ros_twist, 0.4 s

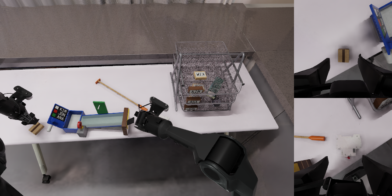R 363 -62 75, 43 -21 -88, -52 -86 -5, 80. L 393 491 101, 19 -3 -98, -52 -85 -8, 67. Camera 7 -2 773, 57 -4 -82, -4 -100 1

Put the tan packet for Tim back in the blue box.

right_twist: {linear: {x: 0.002, y: 0.001, z: 0.001}, angular: {x: 0.01, y: 0.00, z: 0.00}}
right_gripper: {position: 0.081}
left_twist: {linear: {x: -0.019, y: 0.026, z: -0.044}, angular: {x: -0.07, y: 0.06, z: 0.00}}
left_gripper: {position: 0.068}
